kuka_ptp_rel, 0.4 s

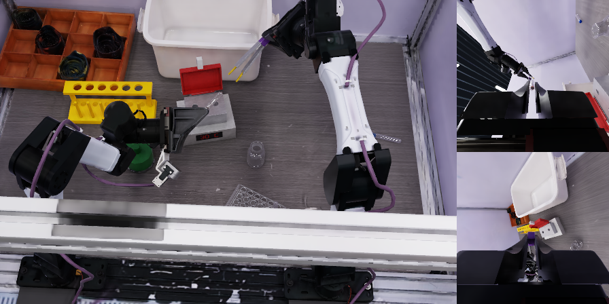R joints 10 101 112 -47 -13 52, 456 -149 338, 73 38 -56, -22 -64 -73, 14. L joints -27 104 39 76 62 108, 312 -4 230, 1 -100 9, 45 -8 -89, 11. Camera -391 -88 1284, 50 2 -87, 5 -100 0

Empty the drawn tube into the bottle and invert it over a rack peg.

R: PTP_REL {A1 0.04, A2 0.24, A3 0.60, A4 -0.56, A5 0.05, A6 -0.29}
R: GRIP(11.7)
L: PTP_REL {A1 0.03, A2 0.01, A3 -0.08, A4 0.16, A5 0.03, A6 0.02}
L: GRIP(8.7)
